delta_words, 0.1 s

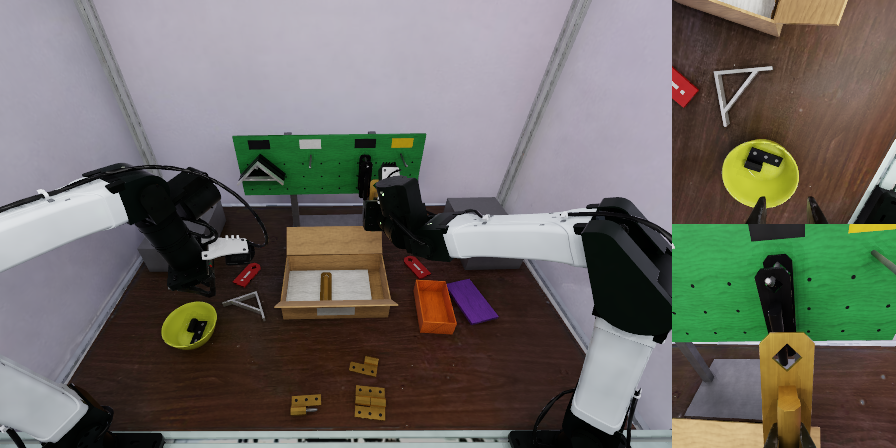R 99 435 605, -15 32 94, 99 9 12, 11. L -243 475 390, 16 98 8, 33 2 -94, 24. Camera 664, 0 63 77, 100 0 0

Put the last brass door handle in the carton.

R left 16 down 17 near 27 tipnear 16 close 11 L right 0 close 1
